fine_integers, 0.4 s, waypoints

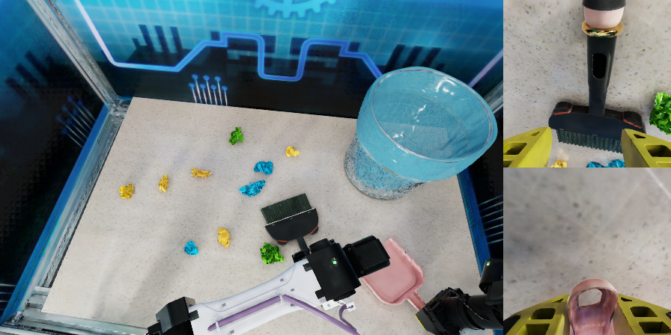R 216 -404 38, -4 19 -98, -62 77 17, 25. L 299 -134 88, 32 -2 -95, -46 87 -18, 46. Camera 174 -8 763, 45 7 -89, 13 -99 -1
21595,-40351,3803,-10192,29322,2999,2462,29896,-13410,8840,-7123,27341,-1491,4558

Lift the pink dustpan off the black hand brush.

21450,-40266,3802,-10187,29323,3008,0,29891,-13414,8839,-7123,27345,-1493,4466
